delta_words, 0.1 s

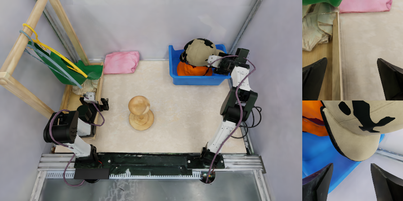R 428 800 721, -22 61 76, 22 -73 65, 69. L -345 892 529, 8 13 99, 100 -3 -8, 90. Camera 983, -2 87 50, 100 2 0

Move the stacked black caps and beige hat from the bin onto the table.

R right 1 down 3 near 1 cw 1 tipright 1 open 1 L right 0
